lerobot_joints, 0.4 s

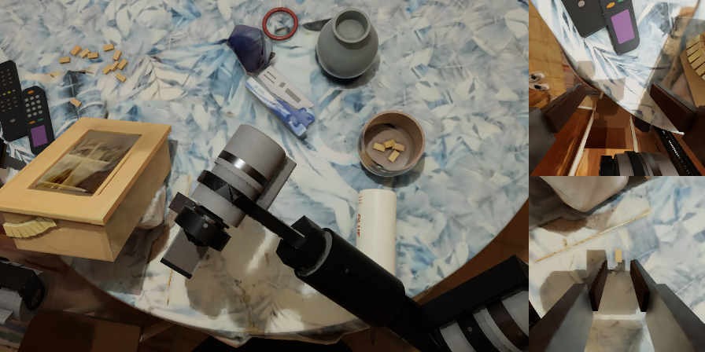R joints 160 -117 -134 -56 39 104 -3, 422 116 51, 11 22 -97, 90 -44 0, 25. L joints -126 -90 101 -112 -13 147 -21, 477 468 95, -2 -1 -100, 2 -100 1, 74. Camera 370 -47 743, 18 10 -98, 9 -99 -9
{"right_j1.pos": 160.2, "right_j2.pos": -116.8, "right_j3.pos": -134.2, "right_j4.pos": -55.6, "right_j5.pos": 38.9, "right_j6.pos": 103.9, "right_j7.pos": -2.9, "right_grip.pos": 33, "left_j1.pos": -126.3, "left_j2.pos": -90.3, "left_j3.pos": 100.9, "left_j4.pos": -111.6, "left_j5.pos": -13.0, "left_j6.pos": 147.5, "left_j7.pos": -21.1, "left_grip.pos": 100}

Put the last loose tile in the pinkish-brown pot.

{"right_j1.pos": 160.1, "right_j2.pos": -116.8, "right_j3.pos": -138.7, "right_j4.pos": -51.9, "right_j5.pos": 41.8, "right_j6.pos": 98.7, "right_j7.pos": -3.2, "right_grip.pos": 34, "left_j1.pos": -126.3, "left_j2.pos": -90.3, "left_j3.pos": 100.9, "left_j4.pos": -111.6, "left_j5.pos": -13.0, "left_j6.pos": 147.5, "left_j7.pos": -21.1, "left_grip.pos": 100}
